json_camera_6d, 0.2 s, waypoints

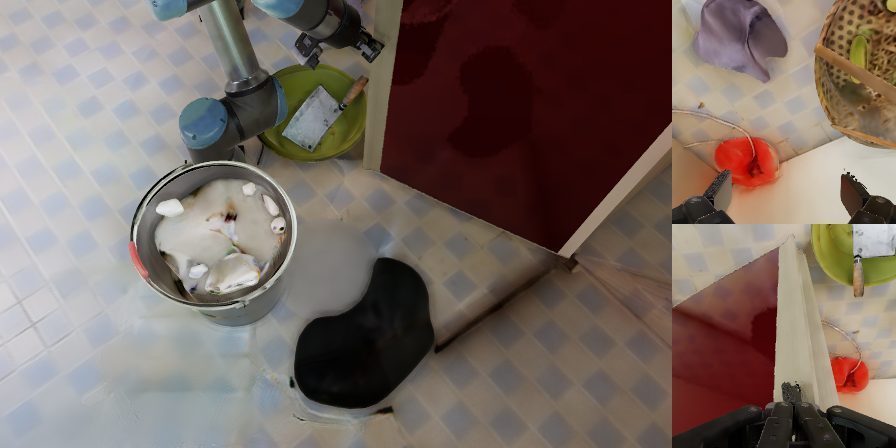R 75 -333 1090, 54 3 84, -53 -76 38, 1. L 15 -964 1479, 50 36 79, -8 -88 46, 87. Camera 1339, 0 -44 -90
{"right": {"position": [0.075, -0.333, 1.090], "rotation": [-0.649, 0.652, 0.392, -0.534, -0.757, 0.376], "gripper": 0.001}, "left": {"position": [0.015, -0.964, 1.479], "rotation": [-0.864, 0.296, 0.408, -0.084, -0.883, 0.462], "gripper": 0.087}}

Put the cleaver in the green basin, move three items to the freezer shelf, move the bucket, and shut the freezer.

{"right": {"position": [0.094, -0.379, 1.083], "rotation": [-0.650, 0.655, 0.385, -0.539, -0.755, 0.373], "gripper": 0.000}, "left": {"position": [0.015, -0.964, 1.479], "rotation": [-0.864, 0.296, 0.408, -0.084, -0.883, 0.462], "gripper": 0.087}}
